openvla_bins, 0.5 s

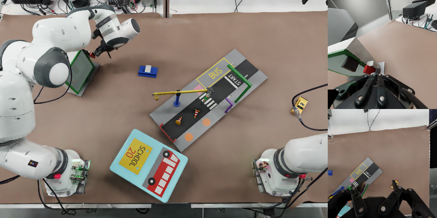R 600 -419 770, 2 32 95, 100 5 -4, 84. L -400 -320 1124, -78 20 59, 28 -73 63, 0. Camera 1045, -1 -34 -94

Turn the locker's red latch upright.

128 128 128 128 128 128 255 132 125 126 128 128 128 0
